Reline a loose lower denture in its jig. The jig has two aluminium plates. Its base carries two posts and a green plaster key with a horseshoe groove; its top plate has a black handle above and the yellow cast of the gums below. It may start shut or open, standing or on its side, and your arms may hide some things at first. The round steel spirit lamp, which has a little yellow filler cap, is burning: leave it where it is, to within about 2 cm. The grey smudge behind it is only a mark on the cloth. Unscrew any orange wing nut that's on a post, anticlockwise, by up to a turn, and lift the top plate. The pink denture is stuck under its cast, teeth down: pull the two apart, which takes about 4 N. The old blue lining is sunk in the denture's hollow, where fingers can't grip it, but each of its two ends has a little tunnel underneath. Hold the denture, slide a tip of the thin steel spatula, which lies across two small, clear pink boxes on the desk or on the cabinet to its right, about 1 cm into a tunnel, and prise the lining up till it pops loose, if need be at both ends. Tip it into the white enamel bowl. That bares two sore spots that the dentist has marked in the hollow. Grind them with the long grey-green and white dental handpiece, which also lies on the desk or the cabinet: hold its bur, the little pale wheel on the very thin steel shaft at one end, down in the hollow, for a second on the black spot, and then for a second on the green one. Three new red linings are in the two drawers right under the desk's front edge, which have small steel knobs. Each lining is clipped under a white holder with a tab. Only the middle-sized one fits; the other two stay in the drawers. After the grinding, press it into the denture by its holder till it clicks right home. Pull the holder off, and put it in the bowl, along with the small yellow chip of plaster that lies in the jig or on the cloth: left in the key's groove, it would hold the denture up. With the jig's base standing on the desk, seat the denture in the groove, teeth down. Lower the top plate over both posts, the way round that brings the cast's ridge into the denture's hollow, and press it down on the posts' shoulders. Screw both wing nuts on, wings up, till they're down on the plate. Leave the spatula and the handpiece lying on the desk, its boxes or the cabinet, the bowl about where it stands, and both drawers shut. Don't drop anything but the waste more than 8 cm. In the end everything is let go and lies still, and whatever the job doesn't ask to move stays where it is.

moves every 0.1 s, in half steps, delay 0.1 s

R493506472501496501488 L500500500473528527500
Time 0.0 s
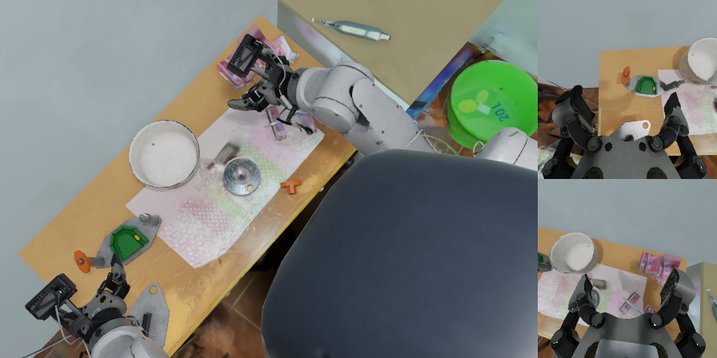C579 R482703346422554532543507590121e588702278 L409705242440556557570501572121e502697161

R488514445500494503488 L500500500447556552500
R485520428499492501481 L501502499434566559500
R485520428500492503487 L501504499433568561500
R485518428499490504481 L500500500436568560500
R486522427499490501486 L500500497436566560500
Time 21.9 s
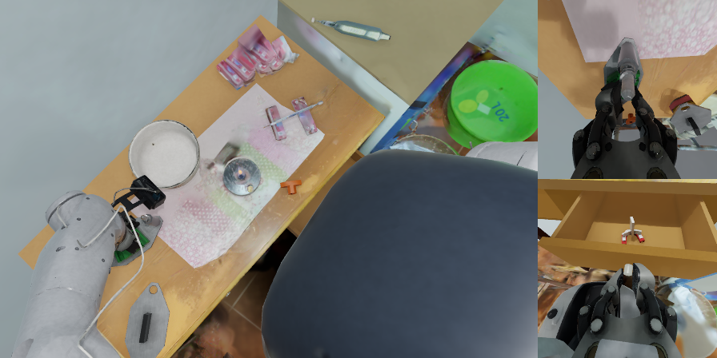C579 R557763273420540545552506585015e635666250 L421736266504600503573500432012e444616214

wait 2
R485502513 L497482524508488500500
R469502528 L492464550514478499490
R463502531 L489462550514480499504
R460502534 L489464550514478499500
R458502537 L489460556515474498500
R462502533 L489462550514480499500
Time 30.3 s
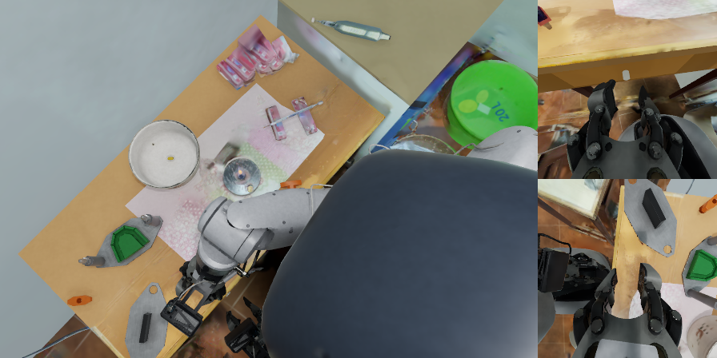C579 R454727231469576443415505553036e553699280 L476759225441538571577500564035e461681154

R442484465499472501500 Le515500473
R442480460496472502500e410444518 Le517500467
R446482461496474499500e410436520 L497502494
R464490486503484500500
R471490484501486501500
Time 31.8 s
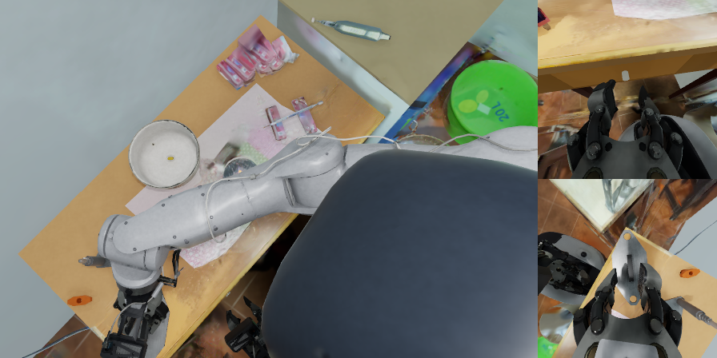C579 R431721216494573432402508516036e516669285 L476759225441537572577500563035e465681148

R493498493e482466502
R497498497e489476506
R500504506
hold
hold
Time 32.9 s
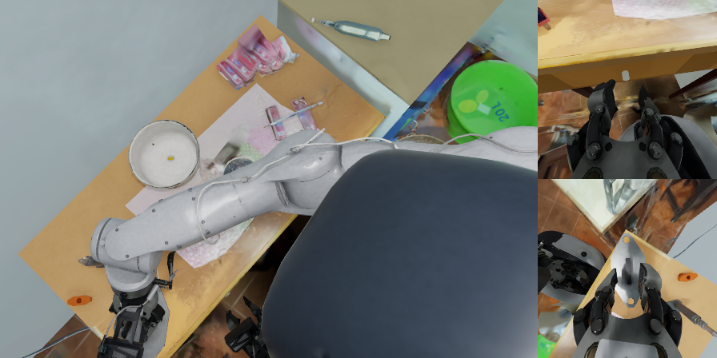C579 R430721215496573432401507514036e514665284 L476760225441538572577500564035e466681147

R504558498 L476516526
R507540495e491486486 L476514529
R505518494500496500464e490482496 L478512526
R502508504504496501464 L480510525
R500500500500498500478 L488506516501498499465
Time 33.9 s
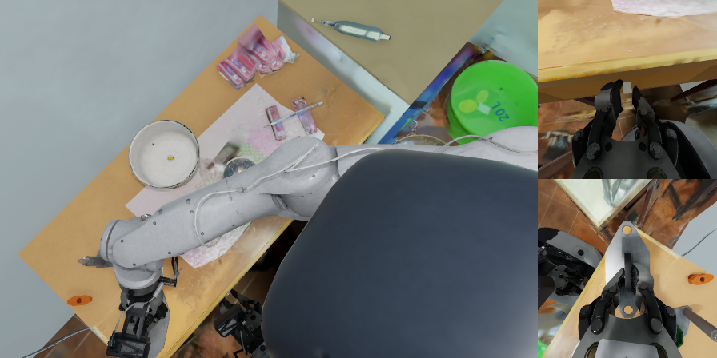C579 R430730215496573432401508514011e512663282 L470764231441538571577499564014e465682151

R499474499 L514500488
R499450499 L530500473
R496458499 L545500460
R496482502e494482516 L551500454
R499498504e493480510 L552500453e541504459
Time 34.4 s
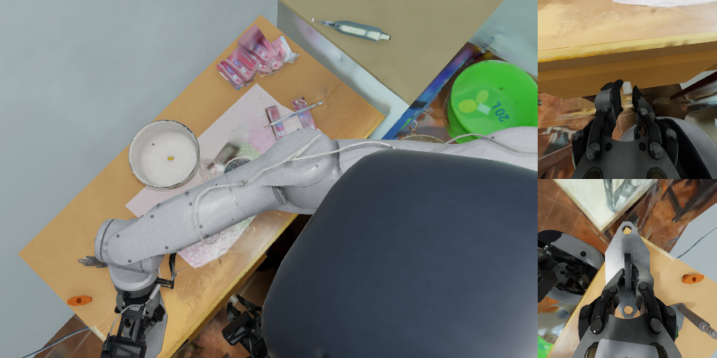C579 R431724214497572431401509514011e512662284 L476764226441538571577500564014e468683149

R499502507 L552500453e544502456
R499500504 L553500451
L552500453
L548500457
L541500464e540498469
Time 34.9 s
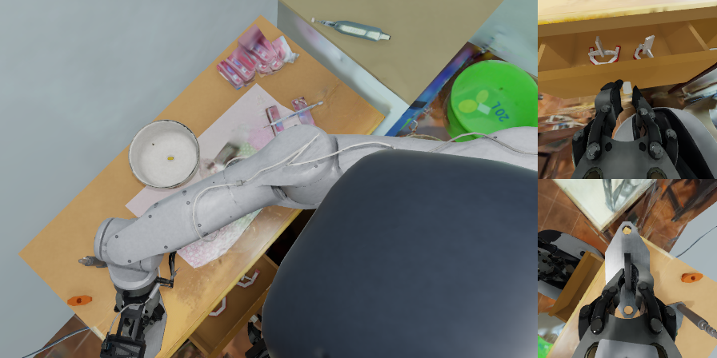C579 R430724215496573432401508514011e511660286 L489764214441538571577500564014e477684140

Re493482505 L533500470e538496467
Re493480505 L522500479
R499504507 L518500484
L519500485
L519500485
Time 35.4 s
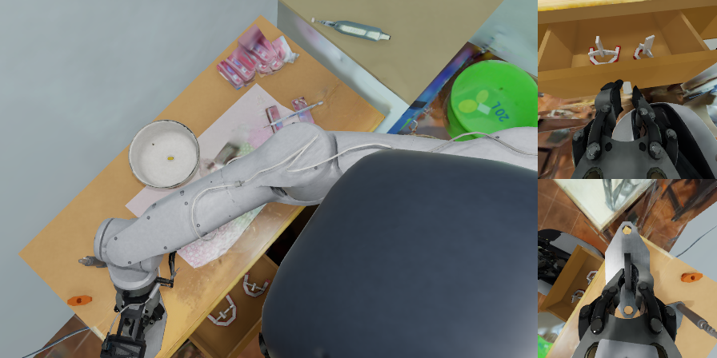C579 R430724215496573432401508514011e511658286 L494764209441538571577500564014e483683136

L515500487e525494479
L514500488e526492478
L516500485
Re494484503 L515500487
Re494484503 L514500488
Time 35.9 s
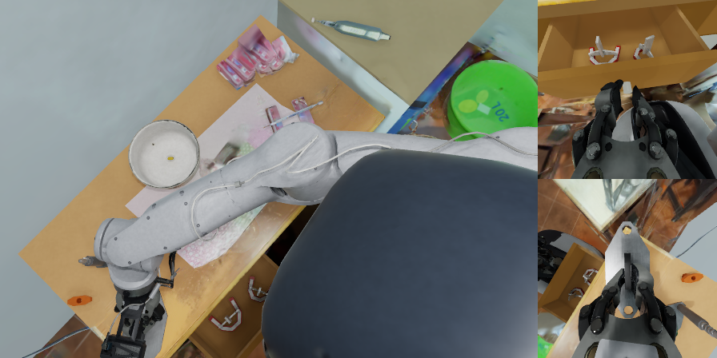C579 R430724214496572431401508514011e511658286 L496764207441538571577500564014e487682133

R500504506 L510500493
L506500497e514496488
Le512496490
hold
L504500498
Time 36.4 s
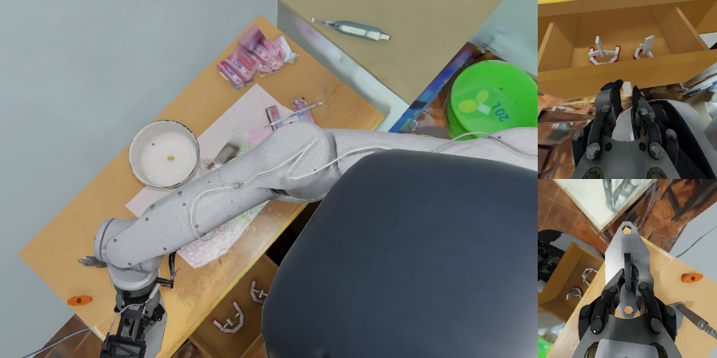C579 R430724215496573432401508514011e510656286 L498764206441538571577500564014e489682132

L504500498
hold
hold
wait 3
R519498523507494504491 L512500490
R539498547514488508491 L523500481
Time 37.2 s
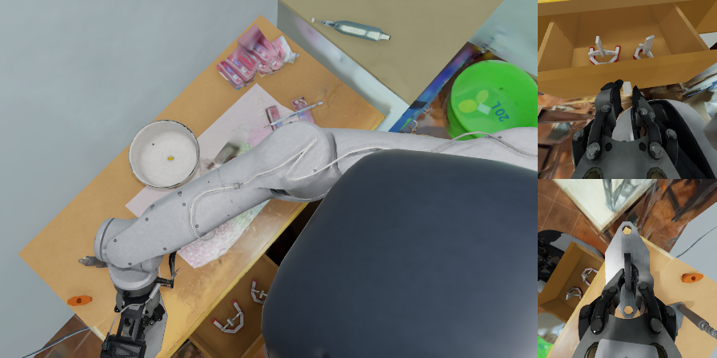C579 R432724215497574433401507512011e511655290 L498764205441538571577499564014e490682131

R546500565519486509491 L518500484500500500523
R545502566519486509491 L507500495500500500523
R546498565519486509491 L499500501500500500519e515494490
R546498565519486509491 L496498502e517492488
R545492563520486511491 L505480483
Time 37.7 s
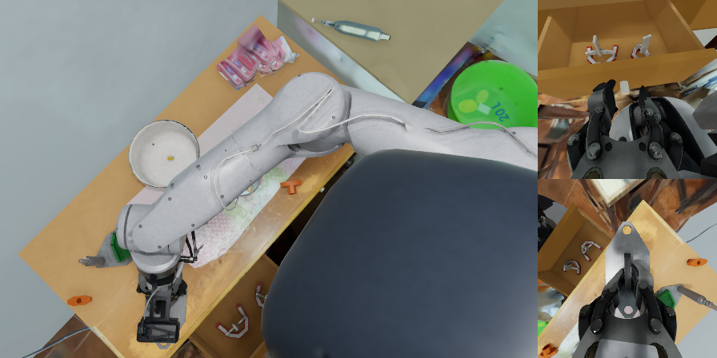C579 R444724229498583445400498500011e516650306 L502764203442538572577499563036e492680129

R545488563520484511491e522452556 L519462471
R540480557517484508491e519444547 L515446481500504500500
R535478557519486506491 L499434499499508501500e483456462
R530478550516488506491 L488432510500508503500e480456465
R542464561520482508491 L474436519499516504509
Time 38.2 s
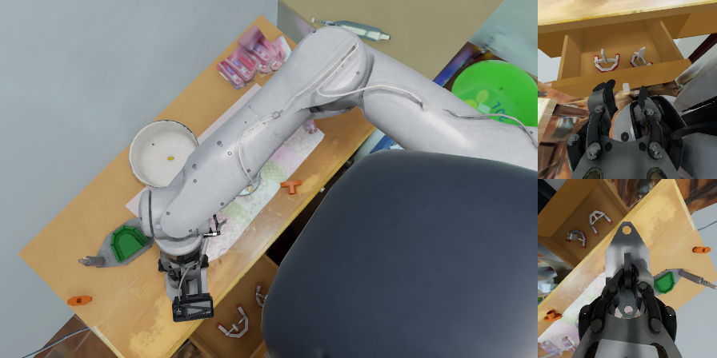C579 R455719242499591458401492486011e522638318 L503751201444538574580500560036e487672123

R554448574527478509491 L463436531497526509509
R554432580530476512491e538400541 L451432541498532511513
R555424579529474510491e544390532 L451430544499536510509
R554420583530472509491 L448430544499536510513e432414488
R553420584532474510491 L448430544498536511509e448406485
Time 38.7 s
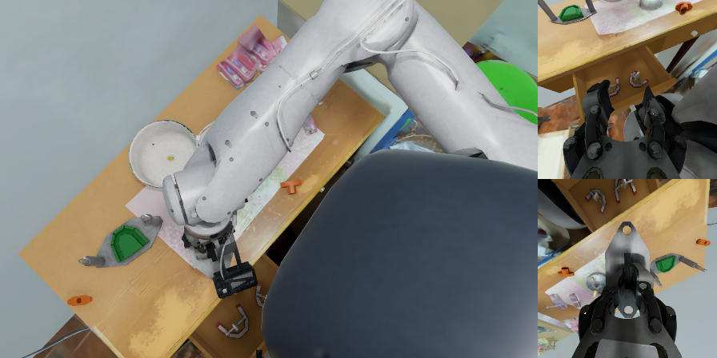C579 R470704259500598480408492461011e530620326 L495735210466538586594506534055e470658121

R529450551520486508491 L445432542498534514512
R505480518507496504491e512452492 L449436540499532513508
R497498506e499458483 L460452531499522510505
R495500509 L461452530500522511509
R495500506 L462446535499528510508
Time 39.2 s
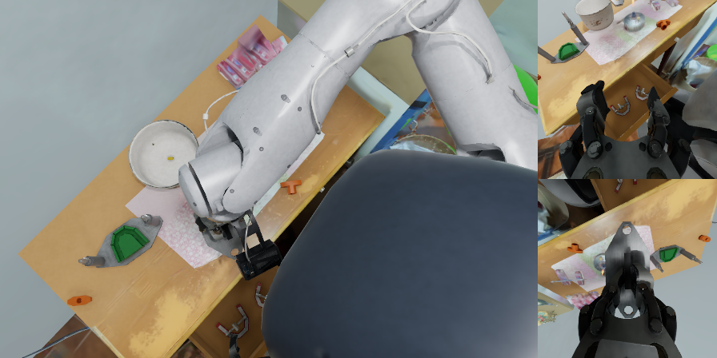C579 R474698265498599488411493455011e536608327 L486722218487539591599512509070e462638119

R494500503e499468483 L461454530499522513505
Re499456477 L463452531501524514509
R497498509 L463448534499530513508
L461456530500522511505
Re499462477 L463456528500522511509
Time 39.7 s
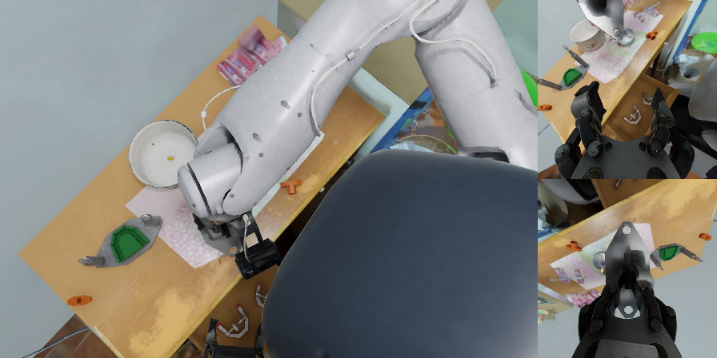C579 R474698266497599489411493455011e535603325 L478711225504540592598517488081e461624118

Re497454470 L463450531499528513508
R497500506 L466460525503520514505
L466460525503520514500
Re499464475 L464456530500528511500
Re499458469 L457454531503526514500
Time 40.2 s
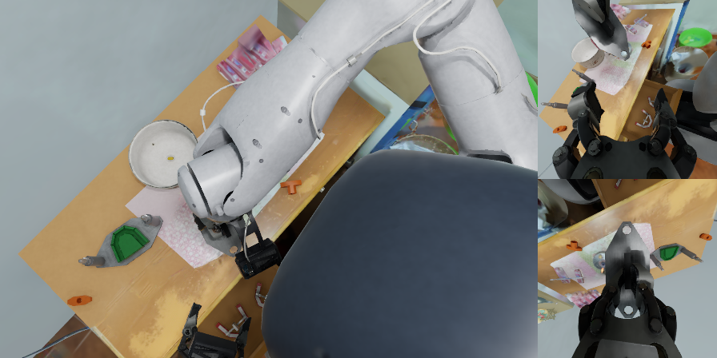C579 R474698265498599487411492455011e535599322 L473700231523540589592521467089e462620118

R500498506 L456454530505526515500
L457450531506530514500
L457454531506524514500
Re499466469 L457458534509524514500
Re497462465 L458456540512532514500
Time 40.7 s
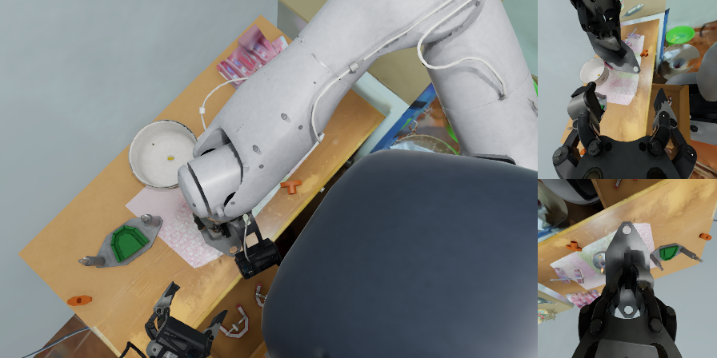C579 R474698265498599487411492455011e535594318 L465689238541536584581528448089e459625120

R500500506 L464472530508520512500
L469486534509518514500
L475496539510530512500
Re499474472 L472500548515528511500
Re497470468 L476510546515522511500
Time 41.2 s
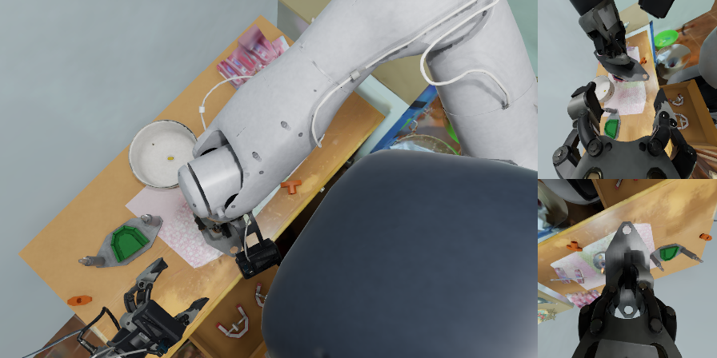C579 R474698265498599488411493455011e535591315 L461684246557531576566537435089e452638127

R499500504 L485524543513524509500
L488532546512524508500
L491542548512522508500
Re499480477 L495548550514522508500
Re499478475 L496548545513520507500
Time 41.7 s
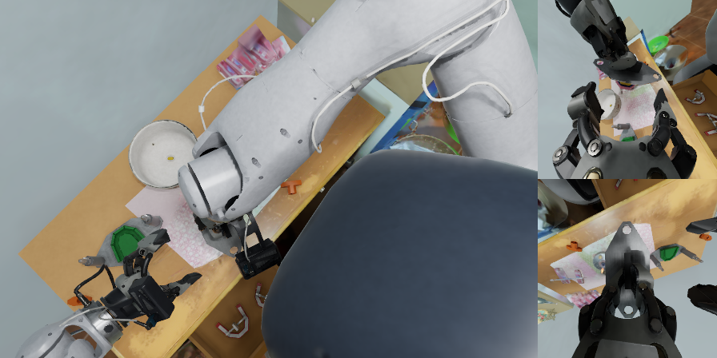C579 R474698265498599488411493455011e534588312 L460691257572524564549548427089e445653144

R499498504 L494542538510518507500
L493536531507514507500
L492522520505506507500
L492520517503504506500
Re499484477 L492520517503506506500e490498532
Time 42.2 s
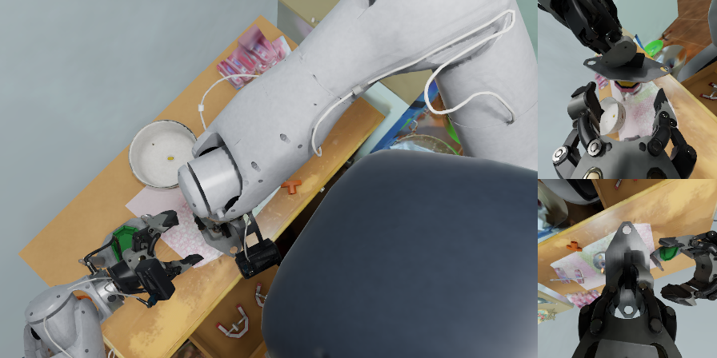C579 R474698266498599489411493455011e534586309 L461698264580520556538554425089e442660159

Re499484477 L495522517503506506500e491496533
L493518513503504506500
L493518513503504506500
L493516513503504506500
L495516512503502506500
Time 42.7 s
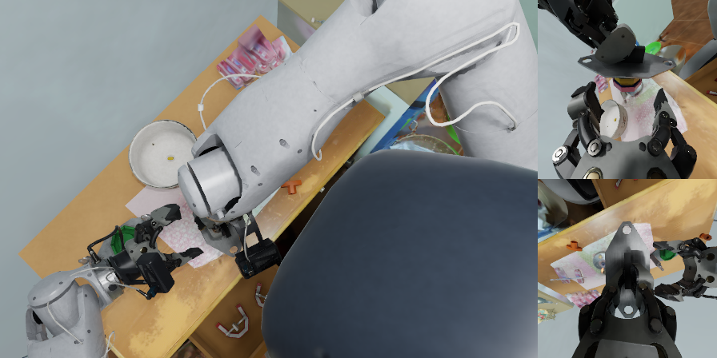C579 R474698266498599489411493455011e534584306 L461701268584519552533557425089e441660166

Re499488483 L493516510503502506500
Re499488480 L493512507
L493508507
L494506503
L494508503
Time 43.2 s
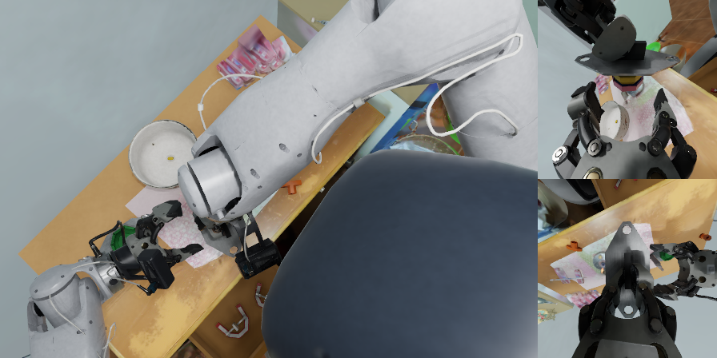C579 R474698266498599489411493455011e534583304 L461702269585518550531559425089e441661169

L493508502
L493506502
L496504502
hold
hold
hold
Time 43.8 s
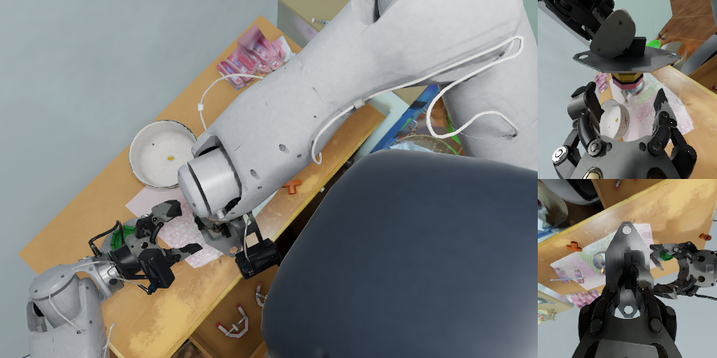C579 R474698266498599489411493455011e534583304 L460703269584520551531559425089e441661169

hold
L516506509504498493500
L532514521508494486500
L543516527504496487500
L543512527501498493500
L541504527
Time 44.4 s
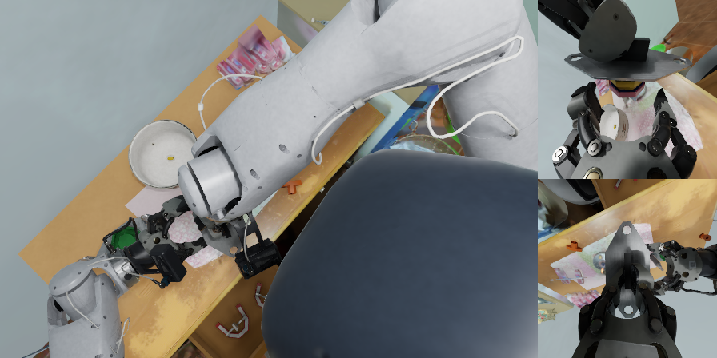C579 R474698266498599489411493455011e534582304 L467706274583513554537559428089e443666171

L538504524
Re500494489 L522500515500502500460
Re500494489 L510498504500502500460
L501500501500500500460
L500498500500500500460
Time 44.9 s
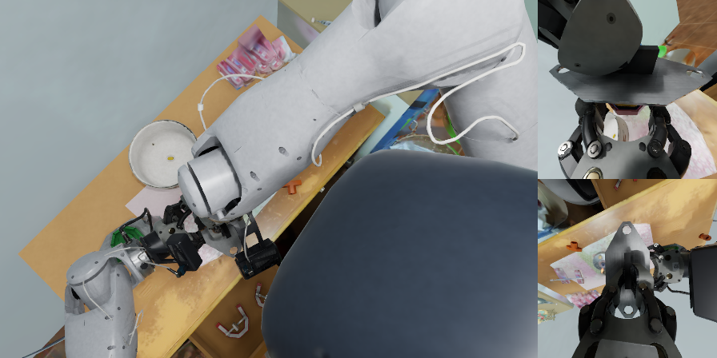C579 R474698265498599489411493455011e534582303 L472707277584513553537559428070e444668172

L500498500500500500460
L500498500500500500460
R504492496 L500498500
R507484490 L500498500
R509478484 L500500500
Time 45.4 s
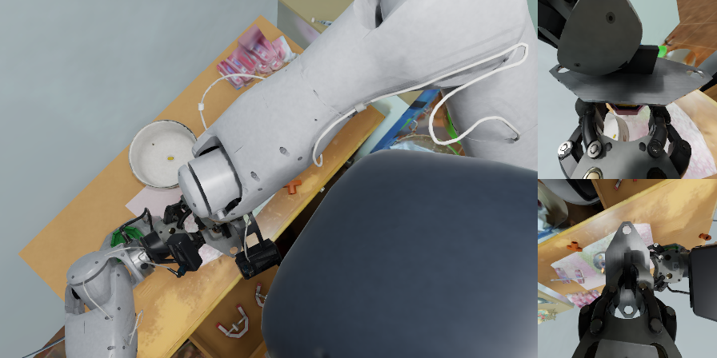C579 R474696265498599489411493455011e535581302 L472706277584512553537559429070e444667172

R508478483
R509482487
R507486490
R505486491
R505488491
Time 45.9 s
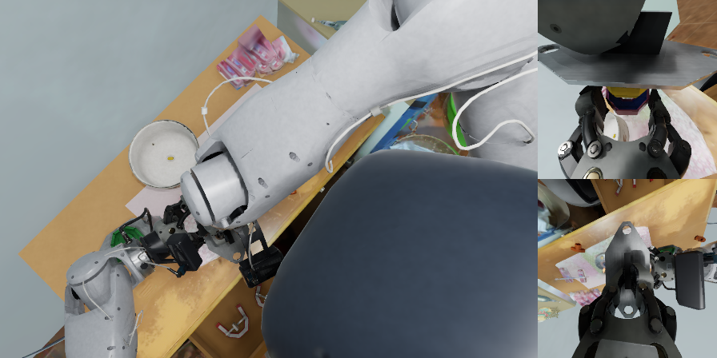C579 R476693262498599489411493455011e537578301 L472706277584513553537559428070e444667172

R505488491e509486484
R507488490e509484481
R504492496
R504498498
hold
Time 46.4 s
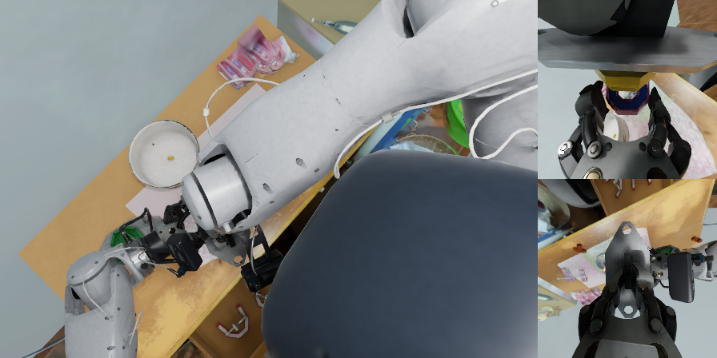C579 R477690261497599489411493455011e538576298 L472706277584513553537559428070e445668172

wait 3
R501500499494546495491 L489512506491492492490
R501500499490592488491 L476522511482484484490
R507526510485576489491 L472528512479480478490
R512550517480548498491 L472526512481480479490
R523564516476532499491e491540574 L472522512479482481490
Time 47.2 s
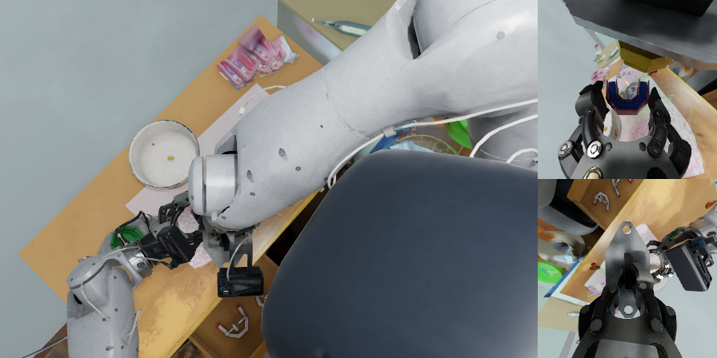C579 R476694262494597479400494503011e538576297 L466711279578510562553543427070e446670172

R524564509470530500491e493550587 L472516512479482481490
R524564506470530500491 L472508515481480479490
R526564508472530501491 L472502515482480478490
R526564508472530501491 L474490517484480477490
R527564509470530500491e504572578 L474480517482480475490e491488489
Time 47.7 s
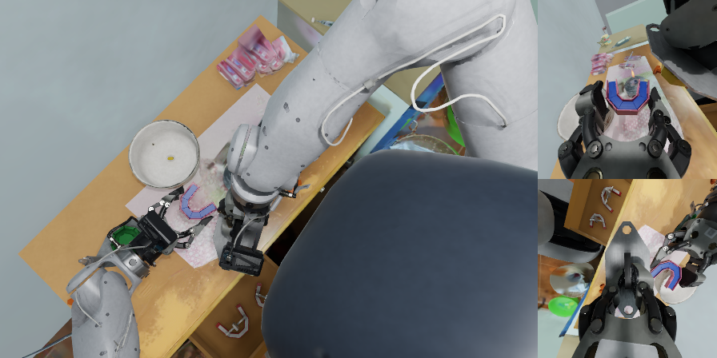C579 R479707265483590460404495528011e537586312 L460714282569509572569521431070e448672172

R524564509472530498491e509580576 L477472516484482477490e485480486
R524564506470530500491 L476474514481484479490
R524564506472530501491 L486482509491490489490
R524564509473530500491 L496492502
R519568506480520501491 L500500500e485480502
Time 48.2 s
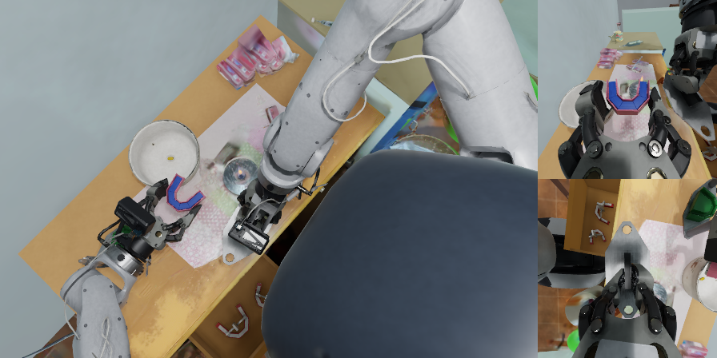C579 R484724268467577445416503554011e538606328 L454709286560508579579501439070e446670169

R513574504487512499491e503584530 Le482474505
R508554500494506497491e499562518
R503532497
R498510496499500501525
R501502496499500501525 Le490486505
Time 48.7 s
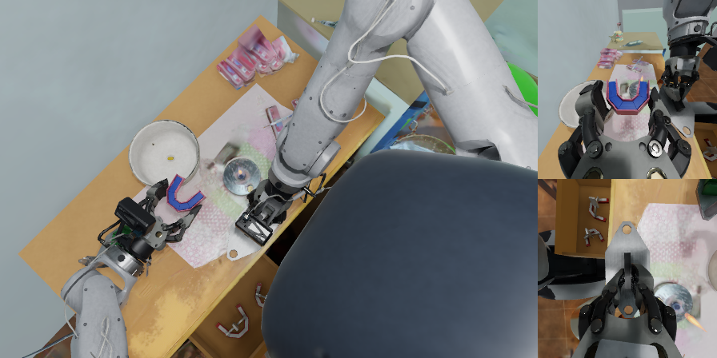C579 R486735269464574443419507559013e538618333 L455709286560508579580501439070e445667169

R501502496500500500519 Le490486505
R501502496
R503500497
R503500497
hold
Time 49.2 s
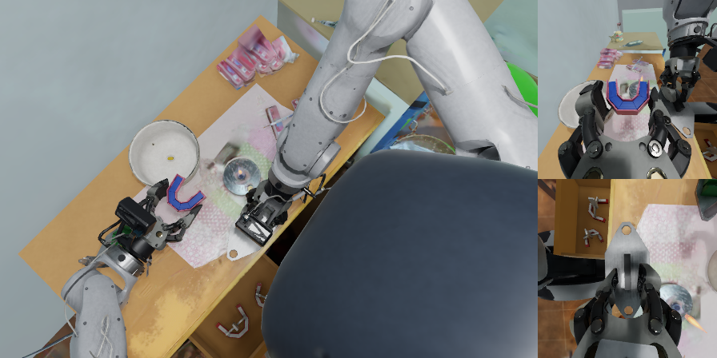C579 R486735269464574443419506559034e539618333 L455709286560508579580501439070e444666170

R503472506
R505444515500502497500
R501450520
R504474537503508500500
R513490550504510496500 Le488480508
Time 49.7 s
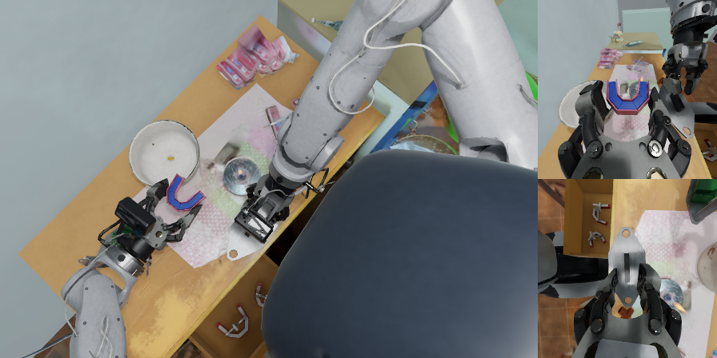C579 R486727271464574443420507560034e543612334 L454709286560508579580501439070e443666170

R517496564504514493500e550488519 Le485478508
R515498569504514496500e555492521 L503504497
R518498569504514496496
R518500569504514493500
R517500570503514494495
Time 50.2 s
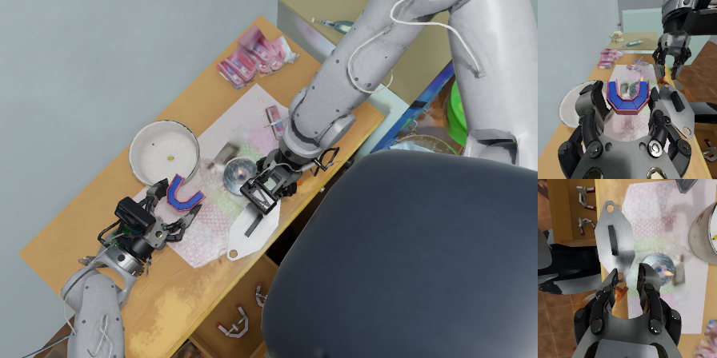C579 R491727287463578450427509568032e553609337 L455709286560508579580501439070e442663170

R514502573504514496500 Le488480508
R515504572505514494500 Le488478510
R517506570505514494500e546502512
R517506570504516496500e547506514
R515506569503516497500
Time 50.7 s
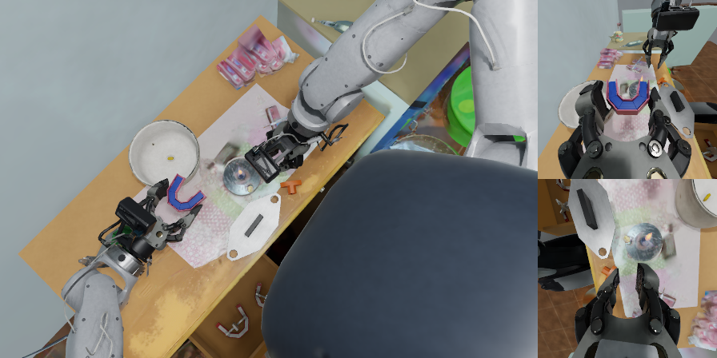C579 R495728303462582457436510576028e562607339 L455709286560508579580501439070e441661171

R518510569504514496500
R518512569504514496500
R518514569504514496500 Le492484509
R518514569504516496500 Le490482510
R515514563504514496500e529514507
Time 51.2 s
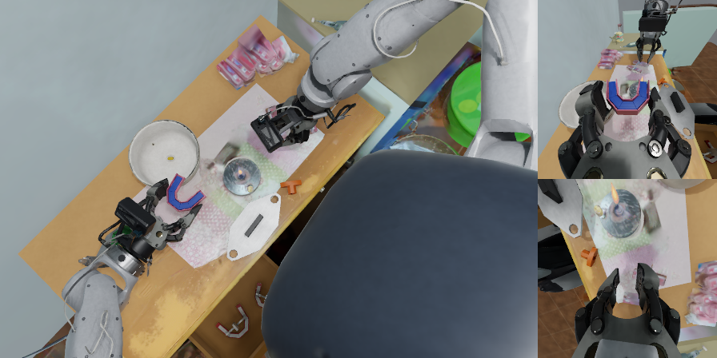C579 R500731322460585465447510584028e569608340 L455709286560508579580501439070e440660172

R513512553504512496500e527514506
R509508541503510500500
R507504522
R509506519501504499500
R508506521
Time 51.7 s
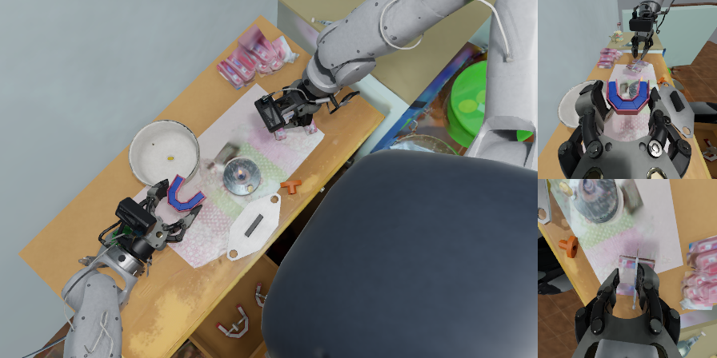C579 R502733331459586470453508588028e572610341 L455709286560508579580501439070e439658172

R508506521500504497500 Le492486509
R508506518 Le493486510
R508506515501504499500
R508506515
R506504514501504499500
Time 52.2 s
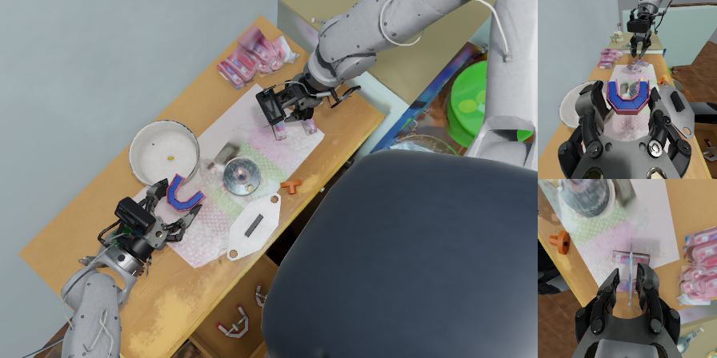C579 R503734335459587472455508589028e573611342 L454709286560508579580501440070e438657173

R506504514
R506504508
R504502504
R504502501 Le496490507
Le496492507
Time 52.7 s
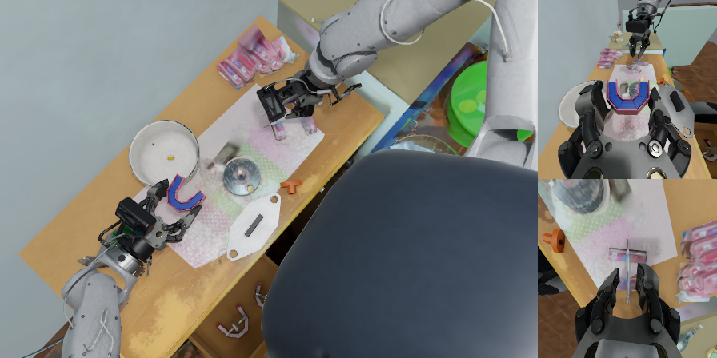C579 R504735337459587473456508590028e573611342 L455709286560508580580500440070e438656173

hold
hold
hold
hold
hold
hold
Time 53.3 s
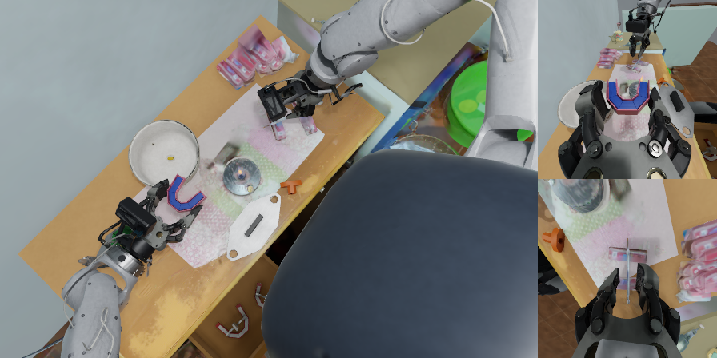C579 R504735337459587473457508590028e573611342 L455709286560508579580500439070e438656174

hold
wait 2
R499516499
R499532499
R497540497
R497540497
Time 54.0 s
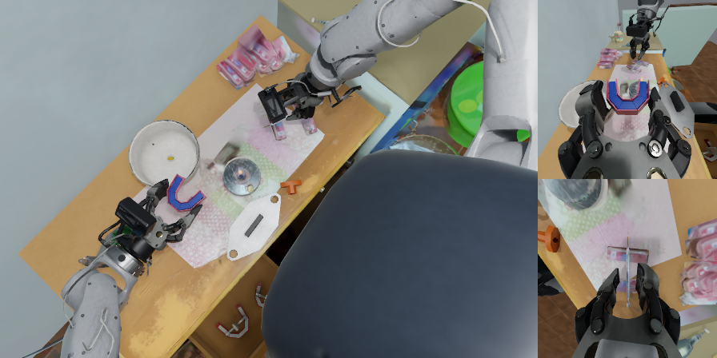C579 R504739337459587472457508590028e572614342 L455709286560508579580501440070e438656174

R497536497
R497532497
R497516497500500500472
R497504497500500500472
R496500499500500500485
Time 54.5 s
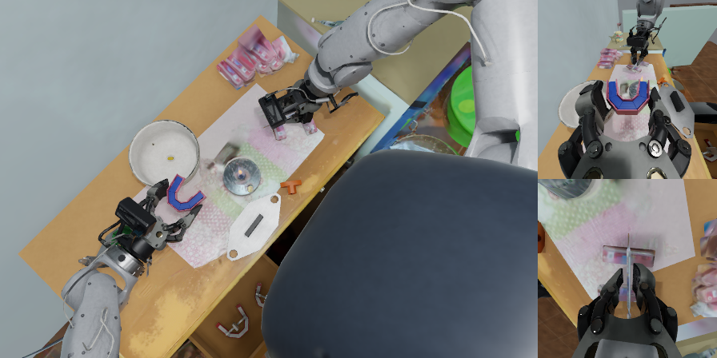C579 R505746337460587472457509590006e568619343 L455709286560508579580501440070e438656174

R496500499
R494498500500500500496
hold
R497468497
R497438494
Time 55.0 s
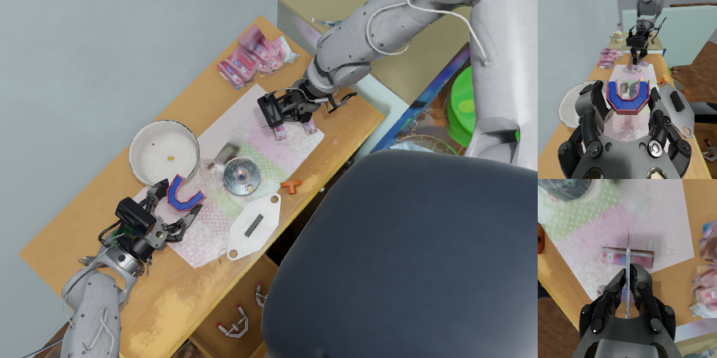C579 R504745336460587472457509590006e568618343 L455709286560508579580501440070e438656174

R478426474500494503496e537460493
R464430453500488503496e521466492
R449432434500484503496
R446434428502484504496
R445434424502482504496
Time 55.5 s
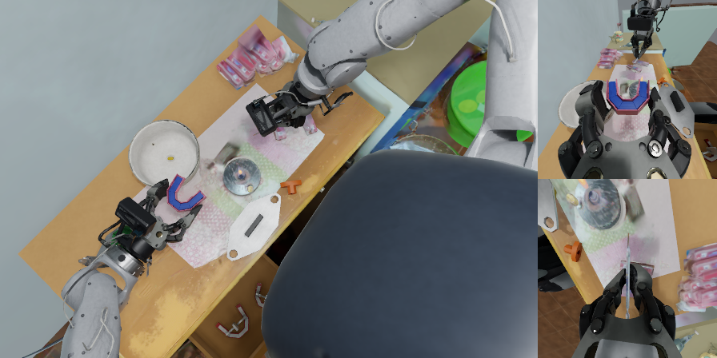C579 R496728324462587469449508585006e571608341 L455709286560508579580501440070e438656174

R448436424501482501496
R448436424501482501496e478478488
R448438424501480501496e480482489
R454448435500484503496
R464462450500488503496
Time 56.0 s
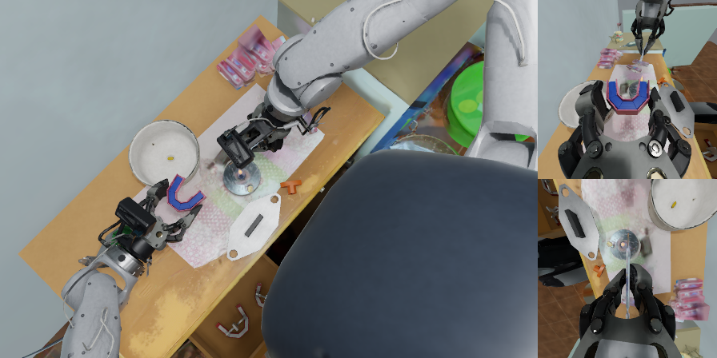C579 R485714307466587465438507578006e565603338 L455709286560508579580501440070e438656174

R475474463501492501496
R479480470501494501496
R481488477
R484496482
R485502486
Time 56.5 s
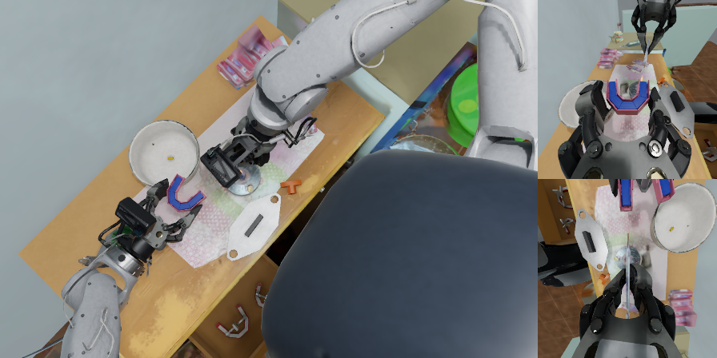C579 R479709299467587464434506575006e560600335 L455709286560508579580501440070e438656174

R487502488
R488502489
R490500490e492510503
R490500490e493510502
R488500492
